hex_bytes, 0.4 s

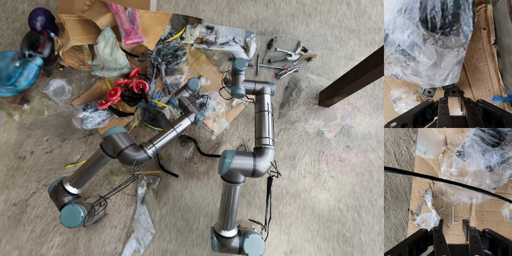R 251 1245 598, 4 100 4, -81 1 58, 41. L -7 1310 612, -6 95 30, -90 8 -44, 23. Camera 1344, 0 96 27, 100 0 0

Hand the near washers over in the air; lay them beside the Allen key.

8008008008008008008737B68066E0800800800FFF
